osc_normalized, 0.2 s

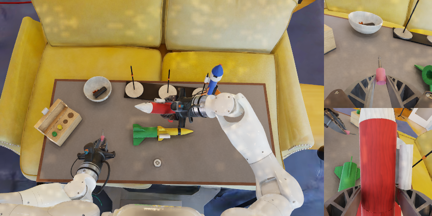R 464 -1 381, 19 75 -63, 94 4 34, 42. L 355 246 277, 86 -7 -50, 3 -98 19, 13. Camera -14 3 1459, 41 0 -91, 5 -100 2

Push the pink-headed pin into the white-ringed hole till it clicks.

[0.017, 0.016, 0.010, -0.018, 0.058, 0.024, 1.00, -0.012, -0.249, 0.158, -0.287, -0.118, -0.162, 1.00]
